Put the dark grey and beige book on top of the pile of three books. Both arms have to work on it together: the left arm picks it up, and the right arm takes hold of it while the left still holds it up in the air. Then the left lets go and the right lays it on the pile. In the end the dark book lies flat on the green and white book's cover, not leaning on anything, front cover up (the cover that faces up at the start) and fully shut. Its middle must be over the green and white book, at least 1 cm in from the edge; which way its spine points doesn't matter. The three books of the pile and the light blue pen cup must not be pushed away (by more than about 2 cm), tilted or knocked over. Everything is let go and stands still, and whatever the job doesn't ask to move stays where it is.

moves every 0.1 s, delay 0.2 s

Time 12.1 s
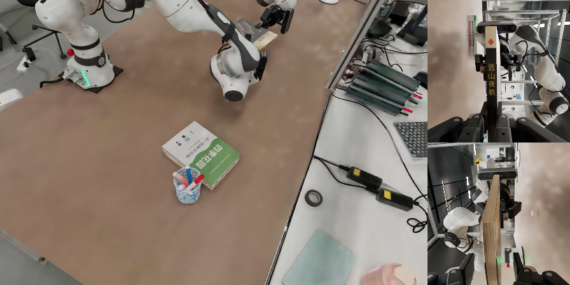C555 R550666510523500597501600500055e446588456 L562668534441499419501400500013e553593669

R501501501498501503500
R500501501498501503500
hold
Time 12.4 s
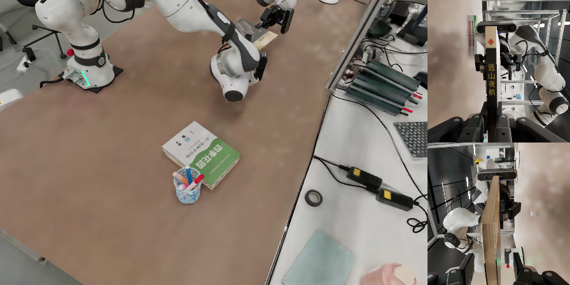C555 R550666510523500597500600500055e446588456 L561668534441499419501400500013e553593669

R499499502
R498499502
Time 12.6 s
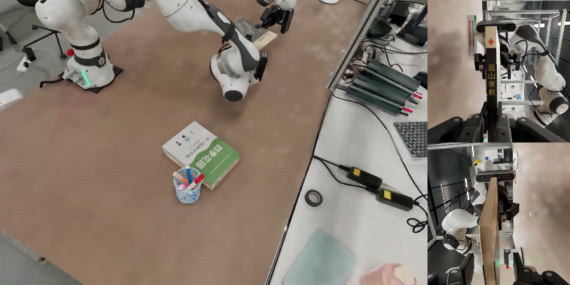C555 R551667510523501597499600499055e446588457 L561668534441500419501400500013e553592669

R497499501
R497500500
